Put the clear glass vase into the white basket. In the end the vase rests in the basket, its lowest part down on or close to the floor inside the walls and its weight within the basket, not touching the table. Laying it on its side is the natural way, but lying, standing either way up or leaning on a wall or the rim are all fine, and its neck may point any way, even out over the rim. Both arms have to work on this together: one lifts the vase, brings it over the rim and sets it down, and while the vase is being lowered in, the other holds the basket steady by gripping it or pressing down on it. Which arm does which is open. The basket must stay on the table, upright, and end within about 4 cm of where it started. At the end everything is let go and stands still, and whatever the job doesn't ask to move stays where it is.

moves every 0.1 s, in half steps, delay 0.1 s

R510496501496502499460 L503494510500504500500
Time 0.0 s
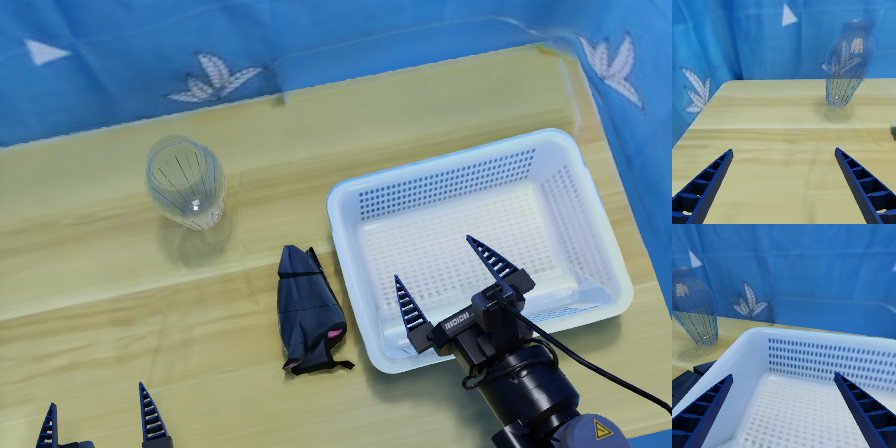C573 R531728312452526584587501550101e592682198 L430732268476529593597501524101e463682147

R523492502494502498460 L503490520498508499500
R523486502495500496467 L507484528497512501500e344474502
R523486502493502495487 L511484527497512501500
R513490500 L512490519497510501500
R513492500496500499500 L508490520499508502500e450490516
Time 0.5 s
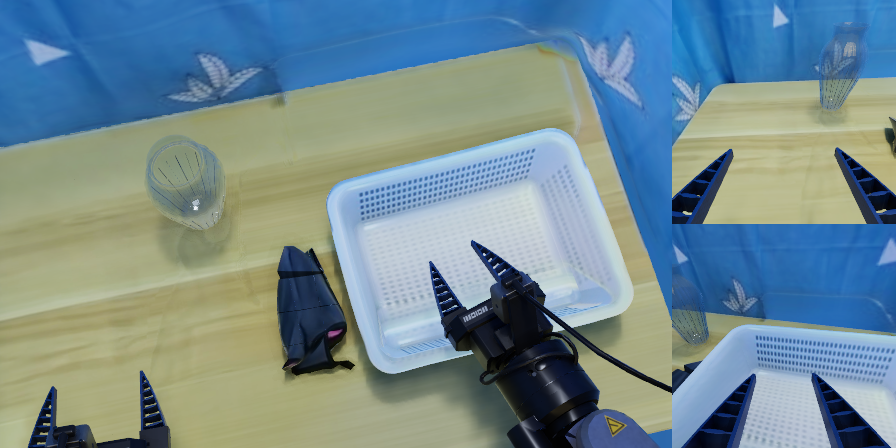C573 R538726312455532584588501547055e606677204 L431729273483531594598501518101e441678148

R521494501492502497500 L506486524500510500500
R527492503493502495500 L507482528500510500500
R523490502495500496500 L505484527499510502500
R525492502492502497500 L508484526500510500500
R529494502493502495500 L506484525498510499500
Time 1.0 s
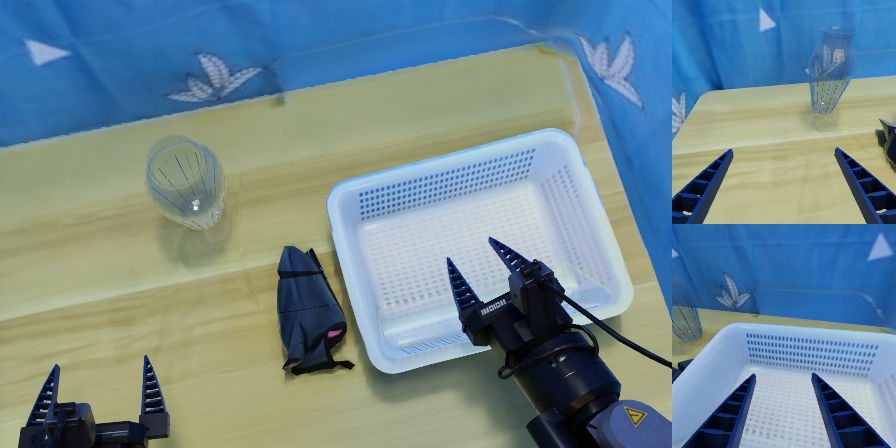C573 R544724313458538583590503544055e615671211 L432726279490532594599501510101e429675153

R527492501493502495500 L508484526497510501500
R518496502 L504488518499508502500
R518496502497502497500 L506488519500508500500
R527498503495502496500 L505488521500508500500
R532496505493502495500 L504486525499510502500
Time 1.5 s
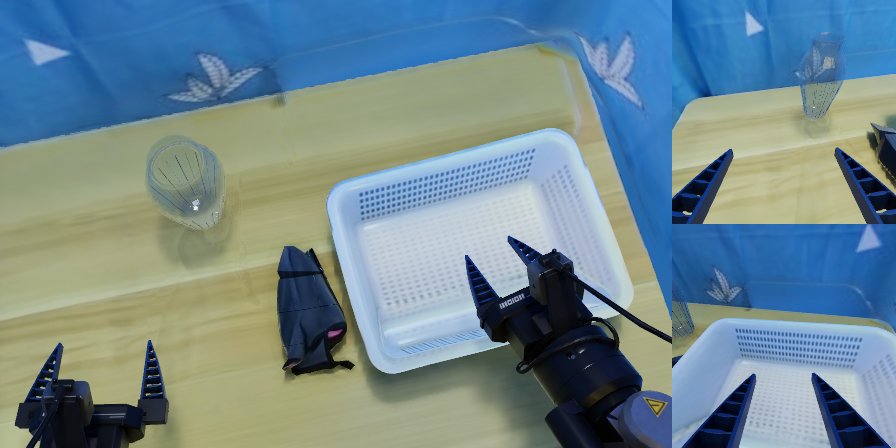C573 R550724313461543581591503542055e621665216 L433723284497533594600501503101e420671159

R532496505493504495500 L504488525498510499500
R530496504493504495500 L503486527498510499500
R531498503492504497500 L506486525499510502500
R530496504493502495500 L506486525499510502500
R520498503 L505492517500506500500
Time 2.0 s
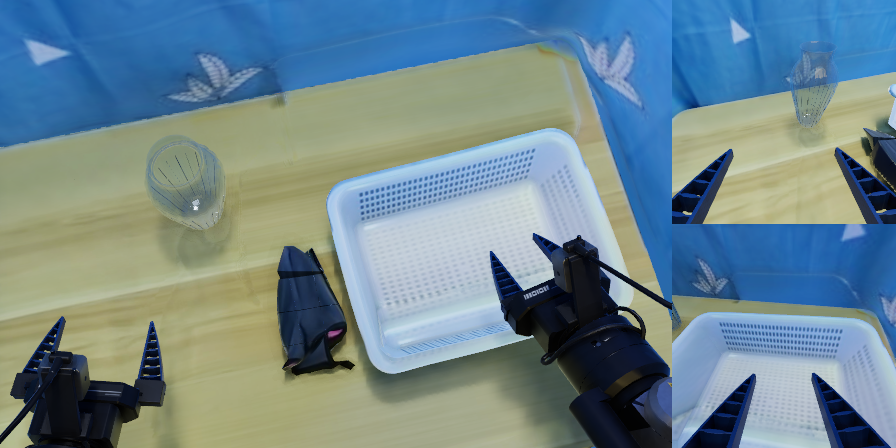C573 R557723314465550579592503539055e626658220 L435720290505534594600501494101e412667167

R520498503497502497500 L502492518499506502500
R527502503494504498500 L505492521497508501500
R532502505492504497500 L504484525499510502500
R532502505493504495500 L506486525500510500500
R532502505493502495500 L504488525498510499500
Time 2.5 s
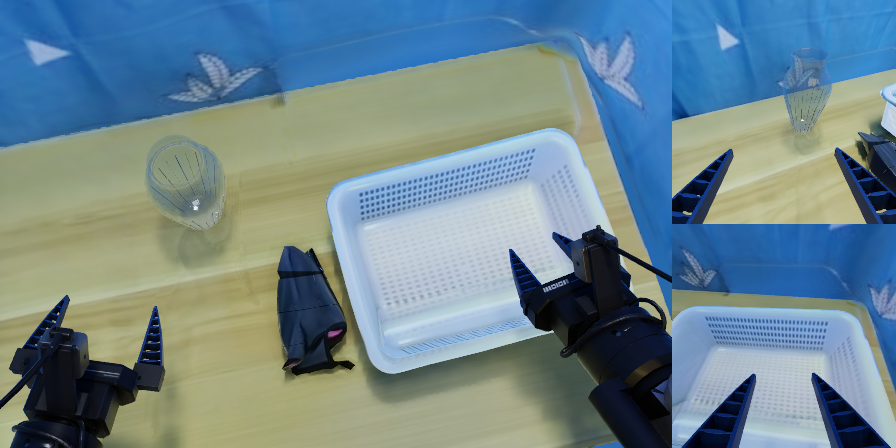C573 R564724315468555577593502537055e629652223 L436718295511535593599501487101e407664173

R531502503492502497500 L506488525497510501500
R531502503493504495500 L504486525499510502500
R521502501 L505490517499506502500
R520500503497502497500 L502492518497506501500
R525504502494502498500 L507490522498508499500
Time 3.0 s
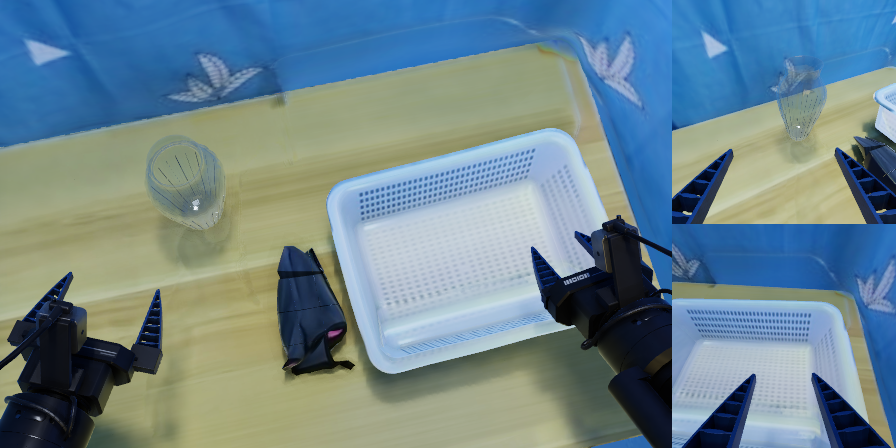C573 R570724316471560575594502534055e632646227 L437716299518537591598501480101e403660180

R530506504492502497500 L503486527500510500500
R532506505493504495500 L506490525500510500500
R530506504493504495500 L503488527499508502500
R530506504493504495500 L506488524497508501500
R530506504493502495500 L506488524497508501500
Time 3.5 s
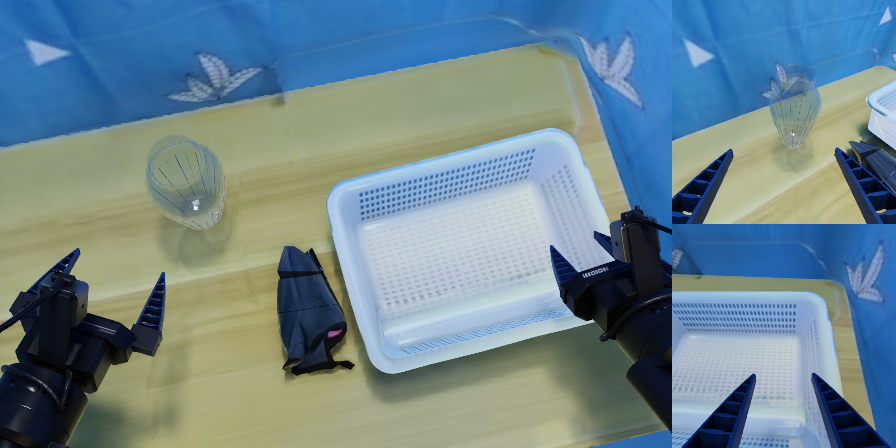C573 R577726316475565571595502531055e633640231 L439713306525538589596501473101e401656188

R522504504 L504492518500506500500
R520504503496502499500 L503494516500506500500
R519504500494502498500 L505494515500506500500
R520504503 L507492517500506500500
R518504504497502497500 L505496515498506499500
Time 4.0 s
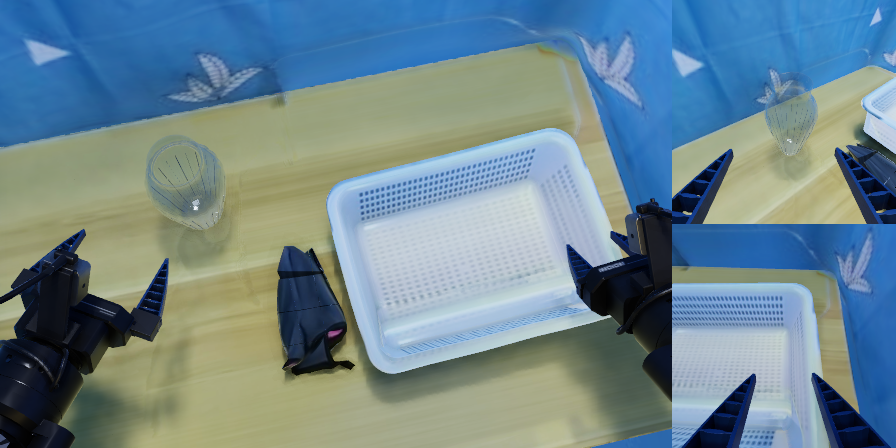C573 R582727317477569569595501530055e634636233 L440712310530539587595501467101e400653193

R518506502 L505496515
R514504503496502499500 L504494514499504502500
R512504502 L502496511500504500500
R512502502497500497500 L503496510500504500500
R513502500 L503496510
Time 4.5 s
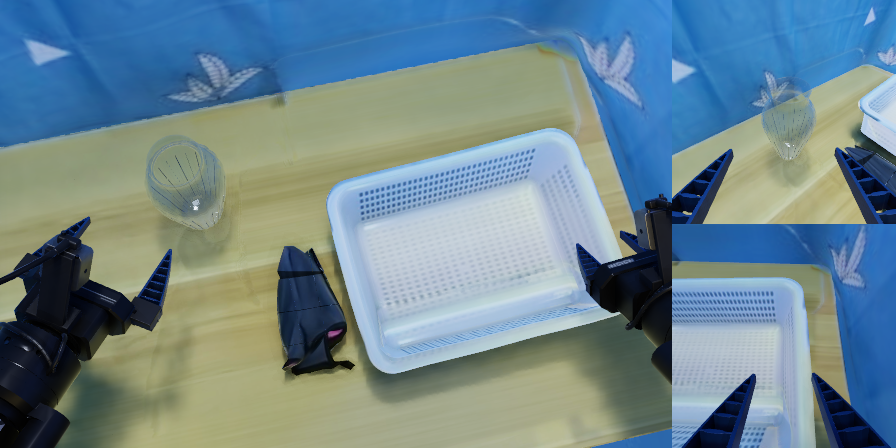C573 R585728317479571567596501529055e634633235 L441711312533540586593501464101e399651197

R512502502499502497500 L505494510500504500500
R512504502 L505496510
R512504502496502499500 L505496510500504500500
R510502501 L506498508
R509502503 L503498510498504499500
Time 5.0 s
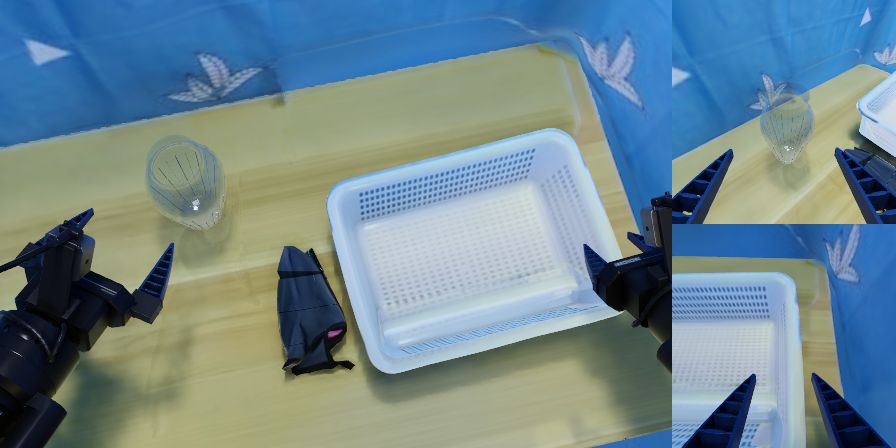C573 R587729317481573566596500528055e634632237 L441710314535540585592501461101e399650200

R512504502498502499500 L506498508
R512502502 L505494510
R510502501496500499500 L505496510500502500500
R508502501 L504496508
R506500502 L501498504
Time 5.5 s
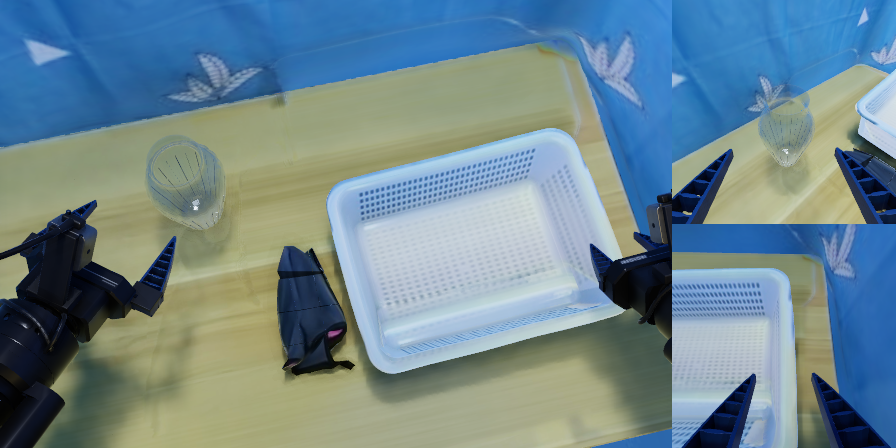C573 R590730318482574564596500527055e634630238 L442710316537541584591501459101e400649202

hold
hold
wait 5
L507504511
L512506521
L515506524500502500500
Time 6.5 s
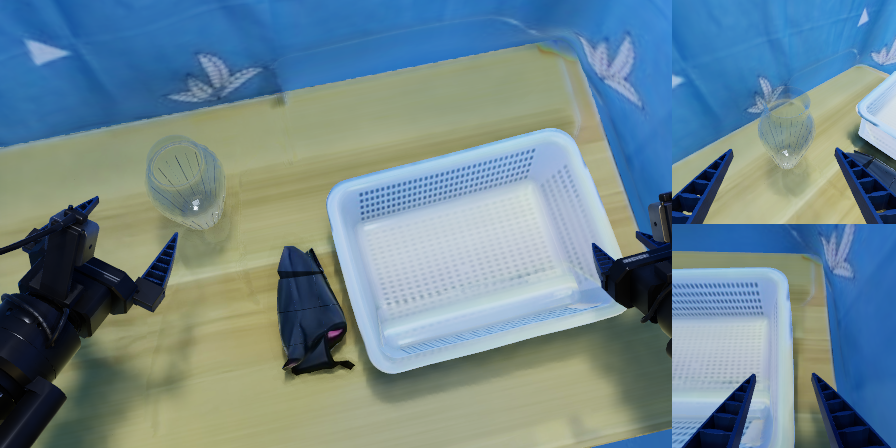C573 R590730318482574564596500527055e634630238 L444710318537541583591500459101e400649205

L512506526
L512508526
L515508524
L515506524
L507504515
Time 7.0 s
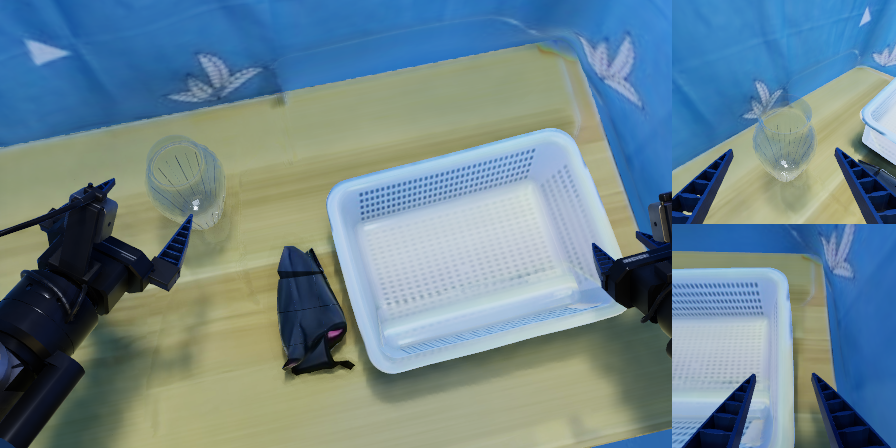C573 R590730318482574564596500527055e634630238 L447712325538541583591500458101e403651211

L507504517
L507508522
L514506526
L512508526
L515506524
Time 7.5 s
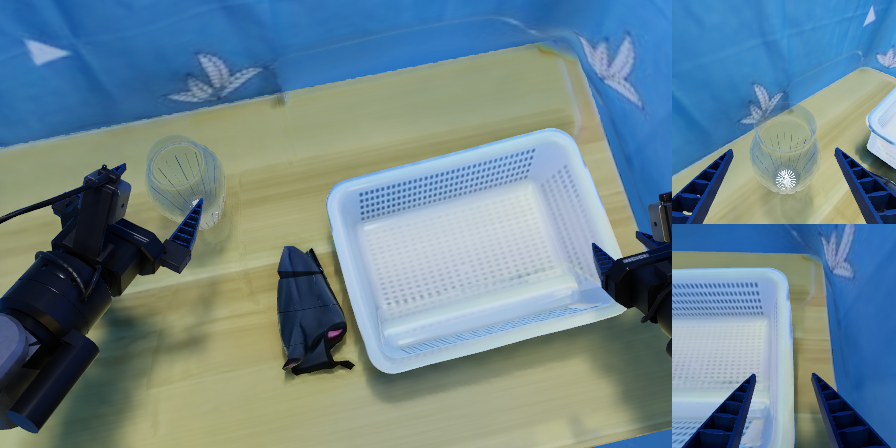C573 R590730318482574564596500527055e634630238 L449714330538541583591500458101e406653216

L513508524500502500500
L512508526
L505504517
L509504516
L510508520
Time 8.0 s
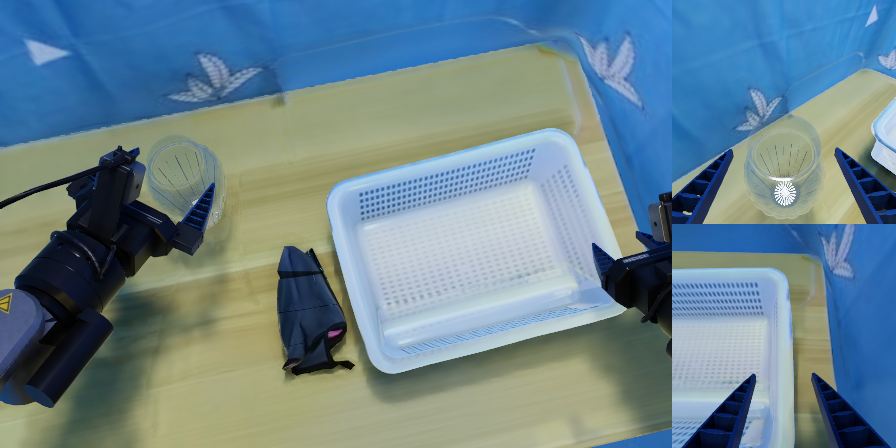C573 R590730318482574564596500527055e634630238 L452715335538541583591500458101e409655221

L513508524
L506504513500500500460
L501500503500500500460
L500500500500502500460
L500500500499502502479
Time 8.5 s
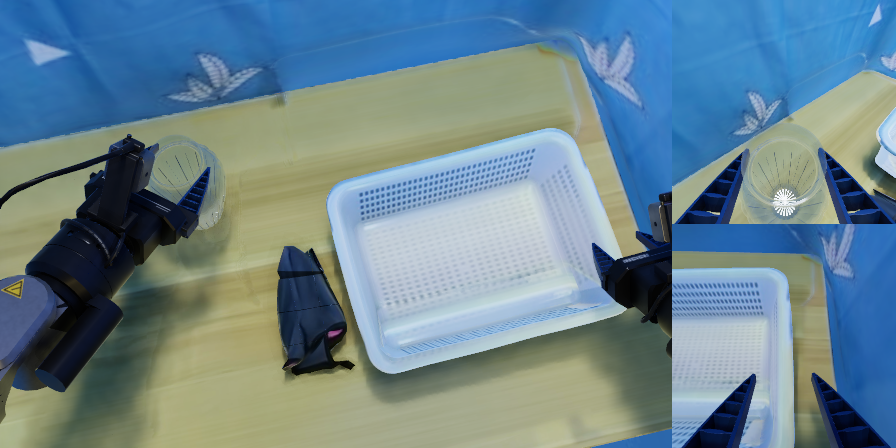C573 R590730318482574564596500527055e634630238 L454716338539541583590499457067e412656224

L500500500501500503481
L498500499502500501481
L496500499500500500481
L500474500
L504448499
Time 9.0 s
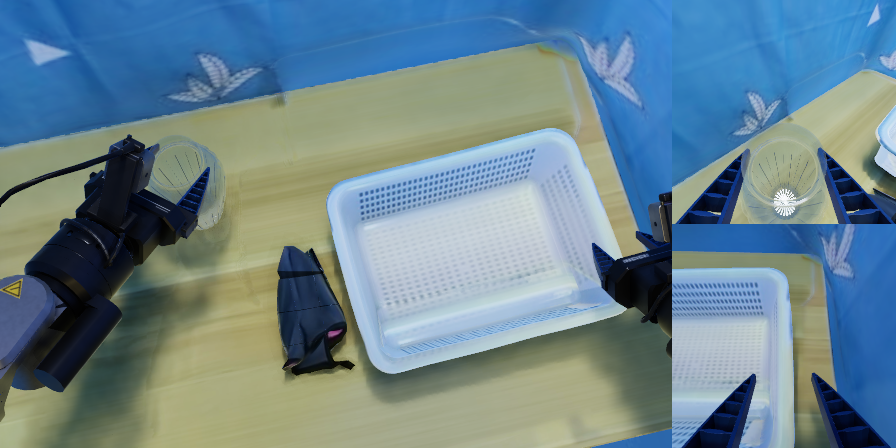C573 R590730318482574564596500527055e634630238 L453716338539542582591500458067e411652225

L526412499
L544392496
L560386492
L563390491
L561402490
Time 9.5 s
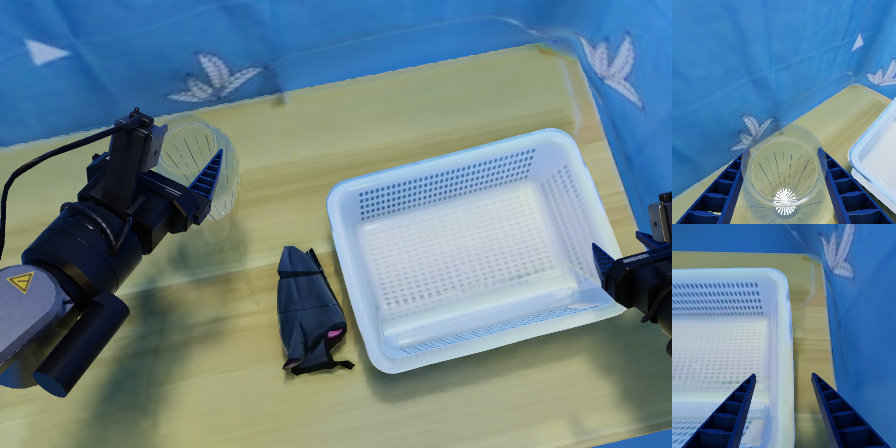C573 R590730318482574564596500527055e634630238 L464693336538542582591499458067e407633227

L556408490
L531444496
L513476500
L497496501
L499494502
